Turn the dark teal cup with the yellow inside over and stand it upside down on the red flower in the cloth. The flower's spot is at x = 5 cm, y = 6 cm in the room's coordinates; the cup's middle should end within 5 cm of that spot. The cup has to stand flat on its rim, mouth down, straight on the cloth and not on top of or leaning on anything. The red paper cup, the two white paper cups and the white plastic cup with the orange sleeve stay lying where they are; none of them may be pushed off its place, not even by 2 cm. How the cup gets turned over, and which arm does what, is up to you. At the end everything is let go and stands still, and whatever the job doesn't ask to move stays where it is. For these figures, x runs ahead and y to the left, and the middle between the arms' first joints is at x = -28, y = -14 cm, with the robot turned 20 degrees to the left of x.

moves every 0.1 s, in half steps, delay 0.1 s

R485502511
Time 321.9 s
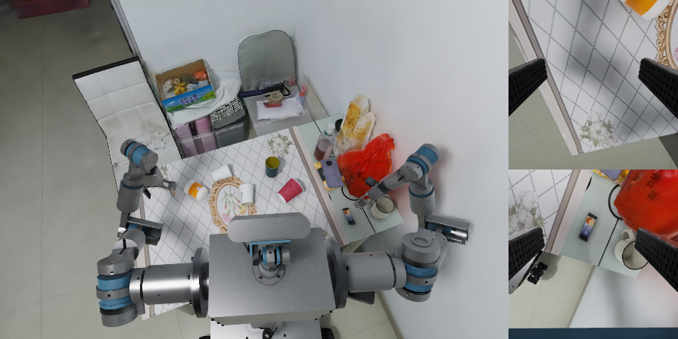C560 R602778378495598522578490562094e644754341 L399789385501600500600499504092e383758339

R467506520502500502500
R444510535502500504500e487494521
R429514546502502506500e478492529
R412516559504500506500
R400518564506500506500
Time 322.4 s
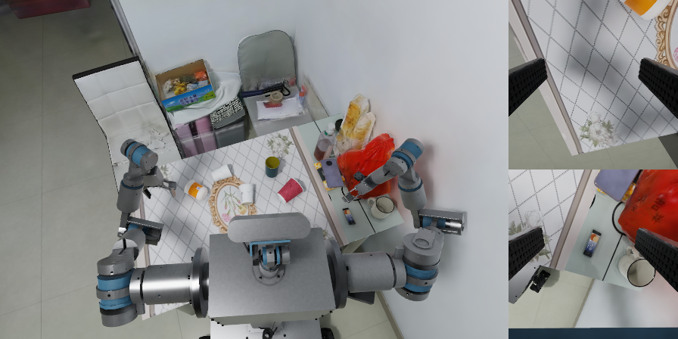C560 R590781387493597523578491561094e640753346 L399789385501600500600499504092e383758339

R394518566505502508500
R394518566505502508500
R396520564504502506500
R396520562503502508500
R398522564505500508500
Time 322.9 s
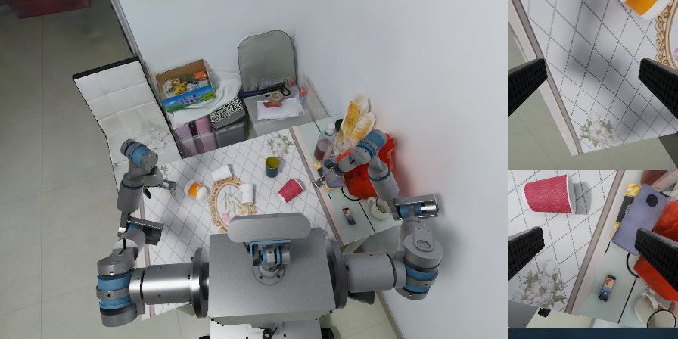C560 R566785403488595528580493559094e625754355 L399789385501600500600499504092e383758339

R398524564505500508500e421516509
R396524562505502508500e418518505
R392528559505504510500
R398532562507502510500
R400536562507502510500
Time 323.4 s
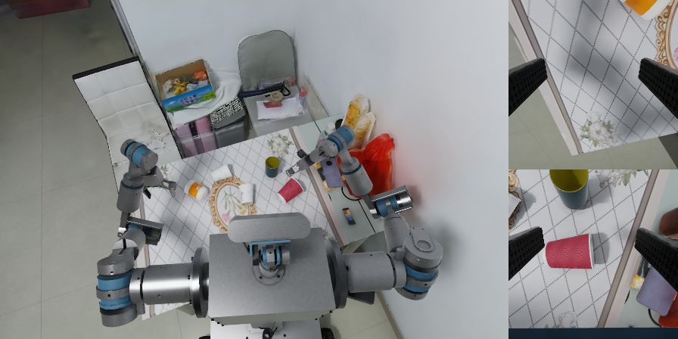C560 R537793423480592534582496557094e605757358 L399789385501600500600499504092e383758339

R415538553507502510500e443518484
R431540544507502512500e453524477
R452538527503502508500
R473530516
R486514507
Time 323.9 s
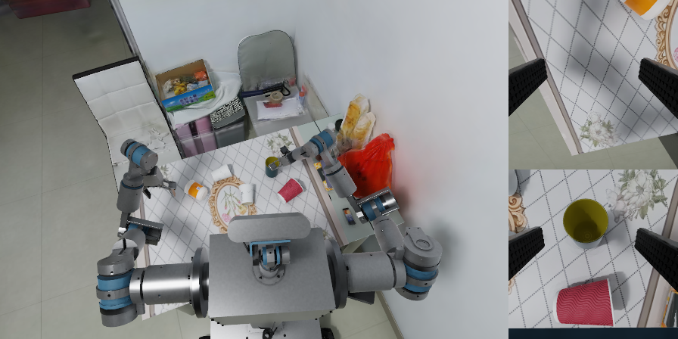C560 R521802435474588540583500555094e595760355 L399789385501600500600499504092e383758339

R492504500
R494500498
R494500496
R496500498
R496500498
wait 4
R492516507
R485532515
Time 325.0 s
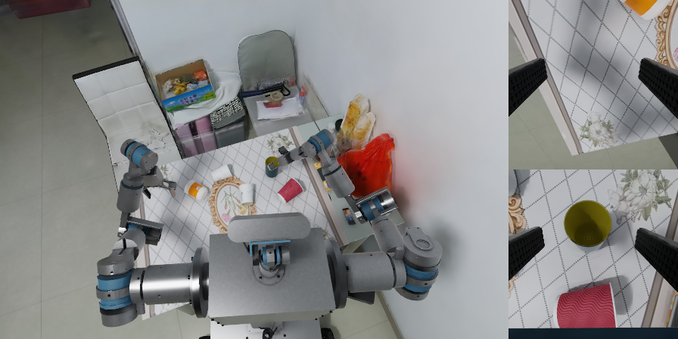C560 R518804436474588540583500555094e593761355 L399789385501600500600499504092e383758339

R483548519
R481560521
R485554515
R489546511e477508489
R494536508e479508489
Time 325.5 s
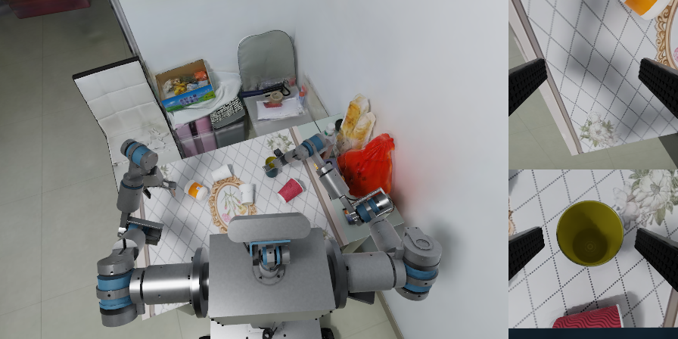C560 R514817441474588540583499555094e590762353 L399789385501600500600499504092e383758339

R496526504
R498512502498500500460
R500502500498500500460
R500500498500500500460
R500500500500500500460
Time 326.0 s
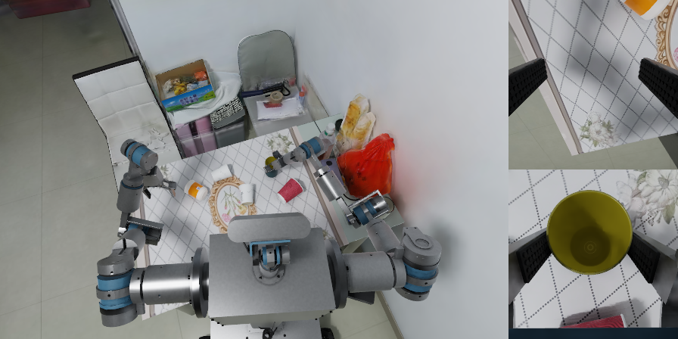C560 R514822442474588539583500555069e588763352 L399789385501600500600499504092e383758339

R500502500500500500460
R500500500500500500460
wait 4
R502482500 L512498507500500492500
R502464500498500504490 L523496511501500484500
R506438500495504520490 L541494521502500472500
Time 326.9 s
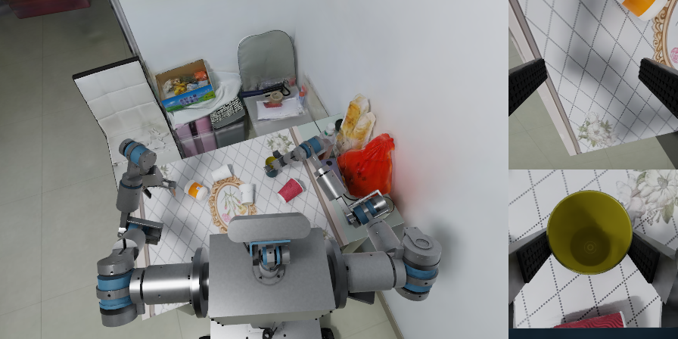C560 R514820441474589538583500555068e589763352 L400789385505600500600495505092e383758339

R512426501490508529490 L552492527502500462500e488496495
R516418501486512539490 L568490534503500454500e486500493
R512416497483514547490 L576488537503498448500
R511426491483514551490 L584488539503498446500
R507436486483514551490 L586488539501500448500
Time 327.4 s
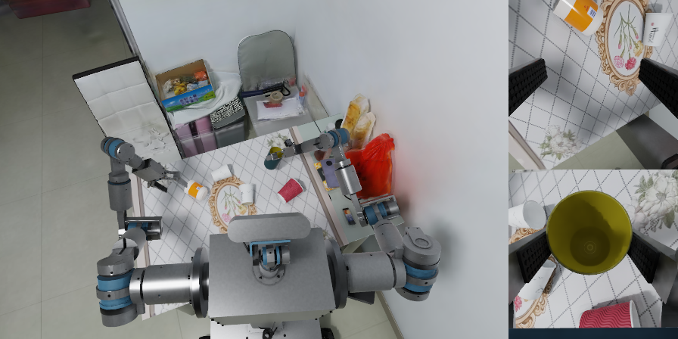C560 R515800442451581533583530548068e596763353 L415787393539592502592461504092e383759338

R501450484483516551490 L588490537501500448500
R497458482483514551490 L590490538503500448500
R491466475481514551490 L590490538503498450500
R488470473481516553490 L594492538501498450500
R480478469483514553490 L596492538501500450500
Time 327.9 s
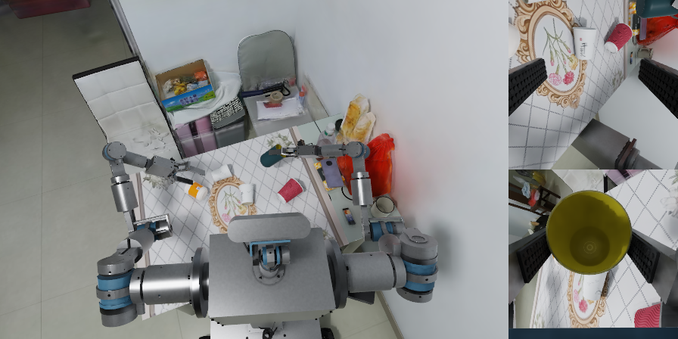C560 R515786436420552531559576527068e600772339 L441784404580559505559419503092e393763336

R474482464483514553490 L598492538503500450500
R468488460481514551490 L596494536501498450500
R463492458481514551490 L598496534499498450500
R460494459485512545490e435518416 L586494531501500458500
R458496461486510539490 L574492529502500464500
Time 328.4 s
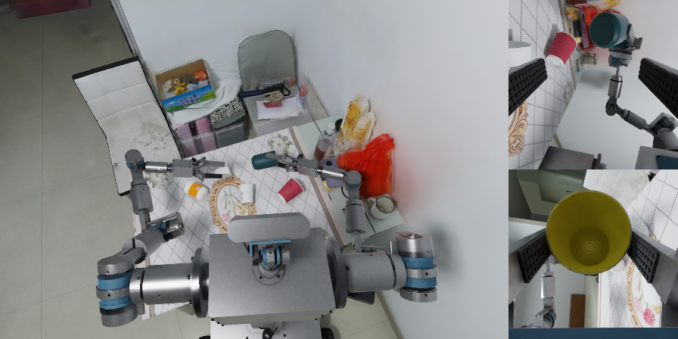C560 R508782427408518536523597509068e592781319 L464783413598521506521402501092e403765336

R468500470488506525490 L553496519501500476500
R477498479493506518490 L537496514499500484500
R489498489497504510490 L518498507498500492500
R496500496 L504498502
hold
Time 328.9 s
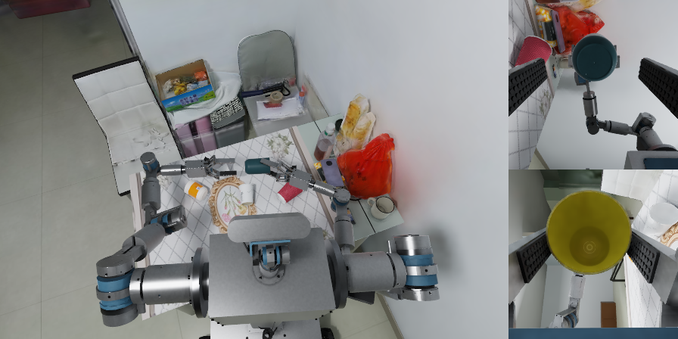C560 R500782420409501541501600500068e581782306 L478782417600500505500400501092e406761341

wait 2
L516498499
L532496500
L548496501
L556498501
L550500499
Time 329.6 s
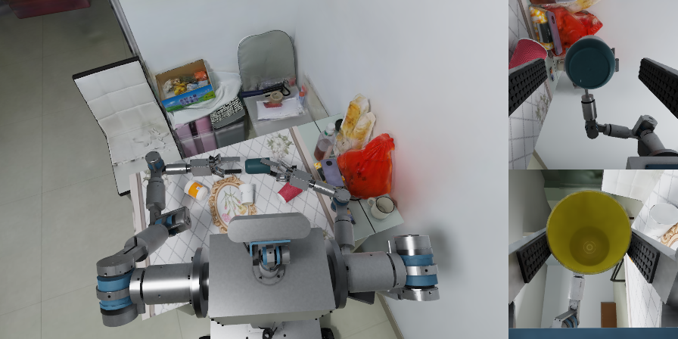C560 R500782420409500541500600500068e581782306 L483781418600500506500400500092e410762340

L544500501
L530500502e502508492
L520500501e495510492
L508502500500500500460
L502500500500500500460
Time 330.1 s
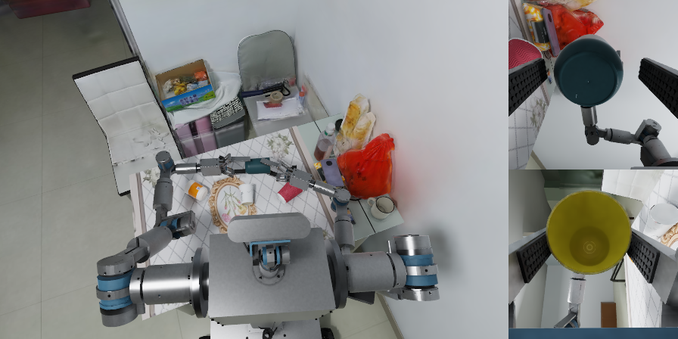C560 R500782420409500541500600500068e581782306 L494781418600500506500400500087e414763339

L500500500500500500460
L500500500500500500460
L500500500500500500460
L500500500500500500460
hold
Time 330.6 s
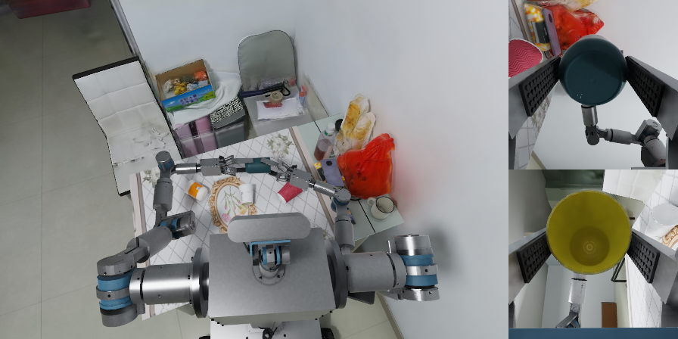C560 R501781420409500541500600501068e581782306 L494781419600500506500400500066e414763339

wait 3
R500500500500500500526
R500500500500500500526
R500500500500500500524
R500498500500500500507
hold
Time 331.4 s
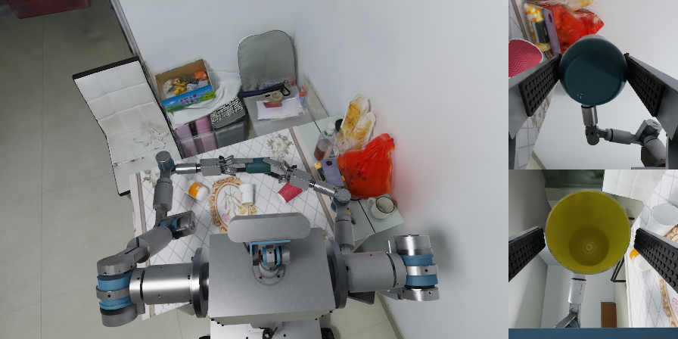C560 R501781420409500541500600501093e581782305 L494781419600500506500400500066e414763339

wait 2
R521500491 L487498487500500504490
R541500483 L472498474500500506490
R566502470 L455498457499500518490
R587502461 L443496442498500530490
R582504463 L444494436499500544490e465536448
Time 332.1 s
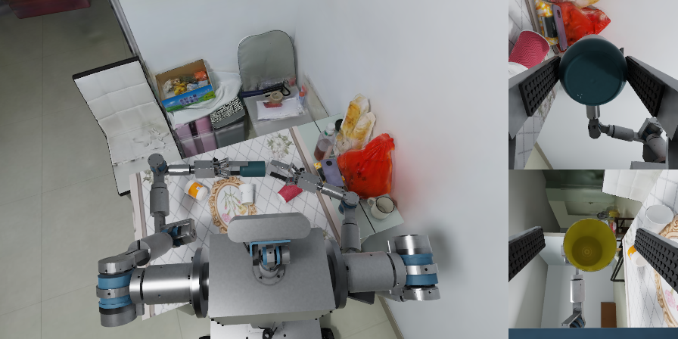C560 R511781416409500541500600501093e585783302 L486779412599510506510400501066e413768333

R572502468 L448496437499500552490e452524465
R552502477 L458496439501500556490
R535502484 L465498446498500558490
R516500493 L473502452499502556490
R504500498 L481502457499502556490
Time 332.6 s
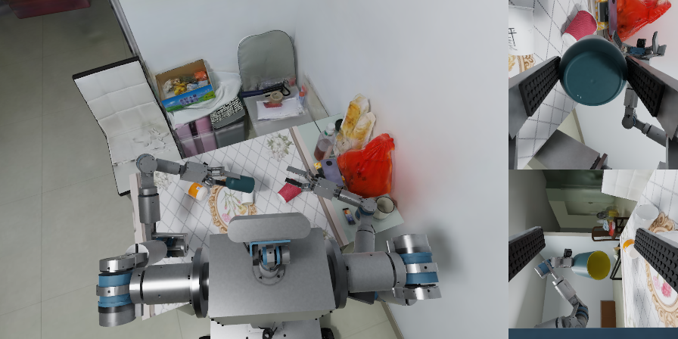C560 R525782409409500541500600501093e593785296 L475778396583556505556417505066e406771329

L486502461498500558490
L492506463498500558490e506450564
L500516466499502556490e514446563
L502520470498502558490
L504530472499502556490
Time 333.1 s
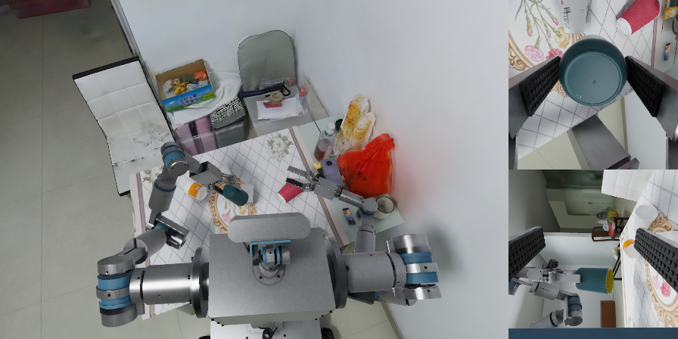C560 R526781409409500542500600501093e593785296 L472781385542591503590458507066e408760344

L510540475499502556490
L508570474497502548490e531470524
L505596478500502538490e512494505
L497604488501500520490
L497598492
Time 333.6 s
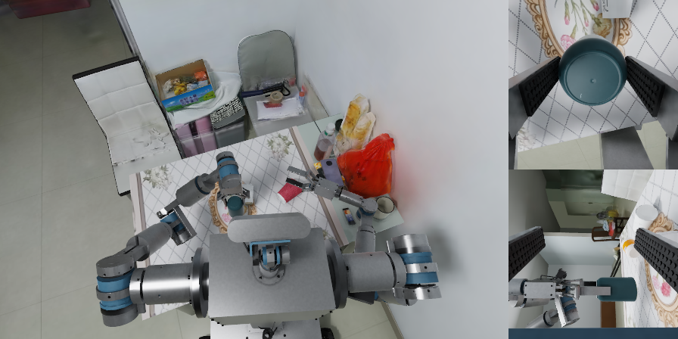C560 R526781409409500542500600501093e593785296 L474796379502600501600498506066e418752351

L496578496
L498562498
L498546500e502526474
L500530500e509524477
L502516498
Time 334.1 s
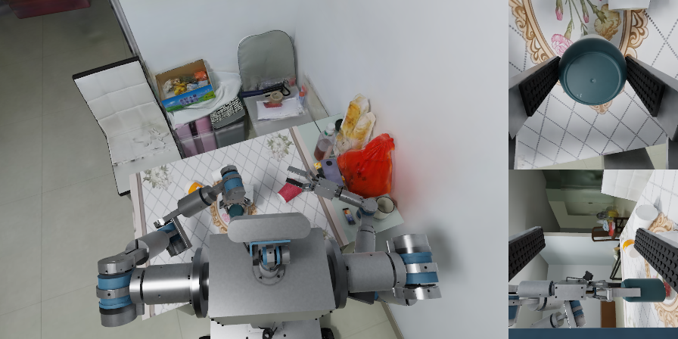C560 R526781409409500542500600501093e593785296 L474815379500600501600500506066e414761344

hold
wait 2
L500502500
L500504500
L500504500
hold
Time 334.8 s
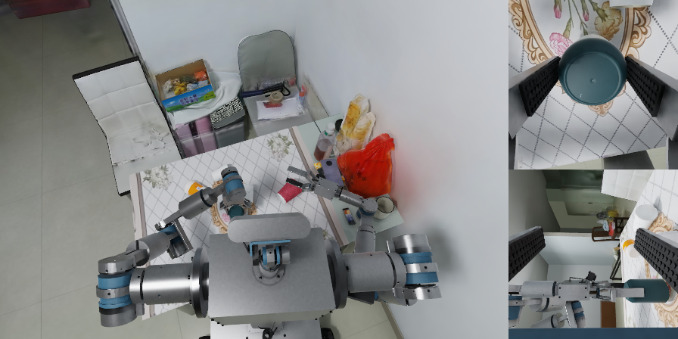C560 R526781409409500542500600501093e593785296 L474818378500600501600500506066e415762342

L500504500e511510489
L500506500e511512487
L500506498
L500504500
L500504500
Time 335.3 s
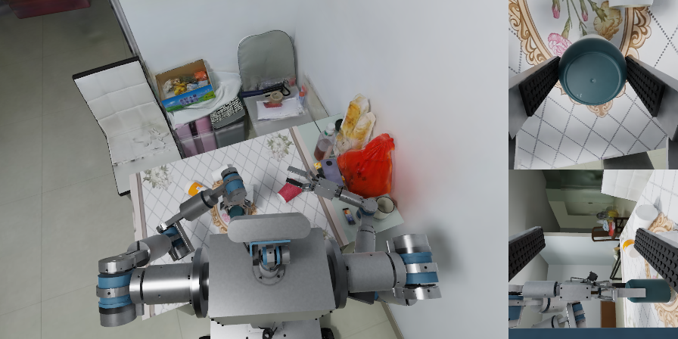C560 R526781409409500542500600501093e593785296 L474819379500600501600500506066e416764341

L500504500
L500506500
L500504500
L500504500e509508491
L500506500e509508491
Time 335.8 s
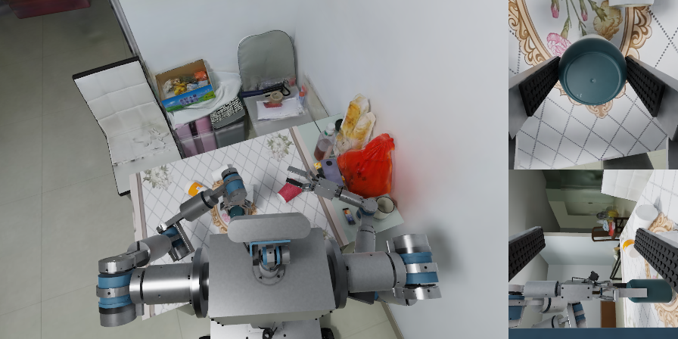C560 R526781409409500542500600501093e593785296 L474820379500600501600500506066e416764341

L500506498
hold
L500504500
L500506500
L500506500
L500500500
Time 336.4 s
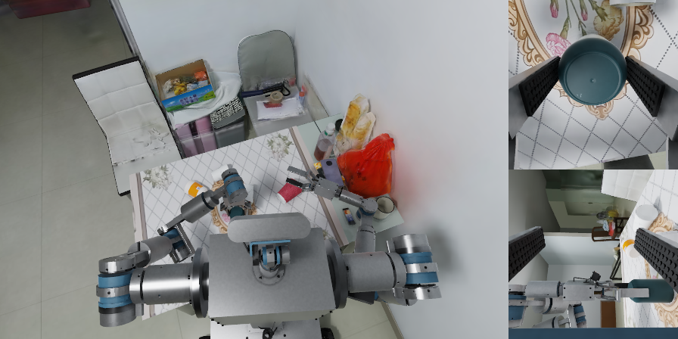C560 R526781409409500542500600501093e593785296 L474821379500600501600500506066e417765339

L500500500
L500500500
L500498500
L498496500
hold
L500500500500500500528
L500500500500500500528
L500500500500500500525
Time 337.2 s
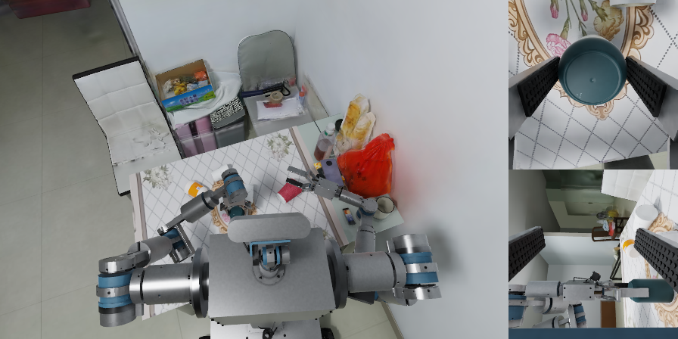C560 R526781409409500542500600501093e593785296 L474821379500600501600500506076e417765339

L500500500500500500508
hold
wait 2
L500482500
L498466500
L496442500
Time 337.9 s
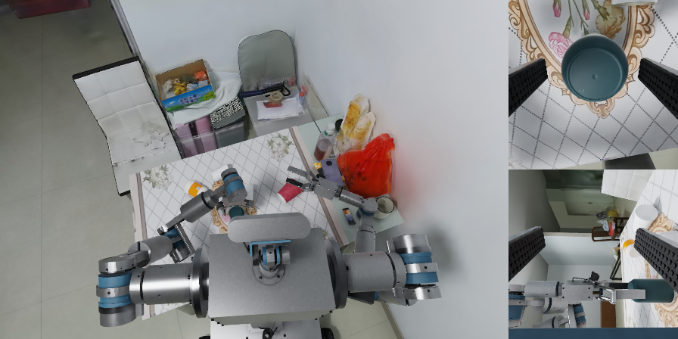C560 R526781409409500542500600501093e593785296 L473819378500600501600500506091e417764340

L492424500
L484422501
L478424501
L472440498
L468460498e473478522
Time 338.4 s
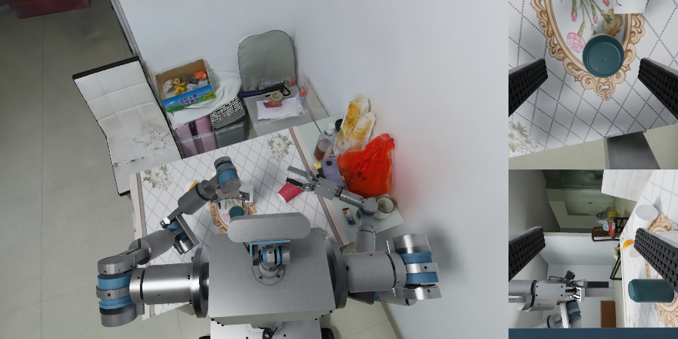C560 R526781409409500542500600501093e593785296 L469800378500600501600500506091e420759345

L480480499e473482518
L494496502
hold
hold
hold
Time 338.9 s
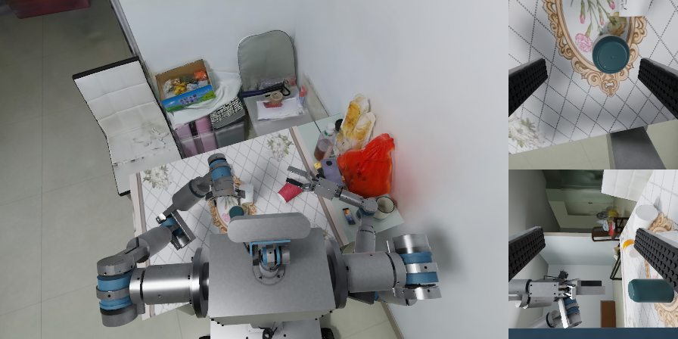C560 R526781409409500542500600501093e593785296 L466796378500600501600500506091e417756348

hold
hold
hold
hold
hold
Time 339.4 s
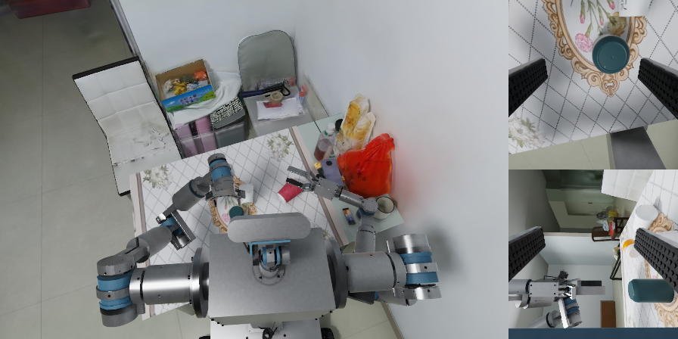C560 R526781409409500542500600501093e593785296 L466796378500600501600500506091e417756348

hold
hold
hold
hold
hold
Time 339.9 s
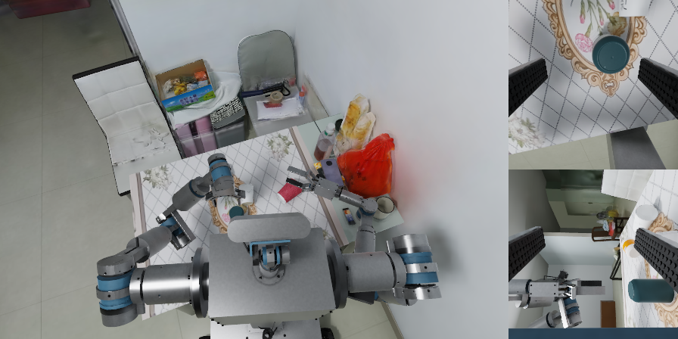C560 R526781409409500542500600501093e593785296 L466796378500600501600500506091e417756348

done
